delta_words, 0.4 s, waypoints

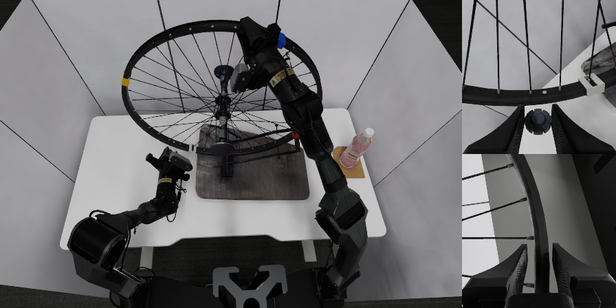R 29 384 531, -52 -25 82, 20 -97 -16, 27. L -210 835 485, -7 25 97, 70 70 -14, 28. Camera 1035, 0 87 50, 100 0 0

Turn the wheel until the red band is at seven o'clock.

R right 2 up 1 away 1 tipaway 0 close 16 L right 0 close 28
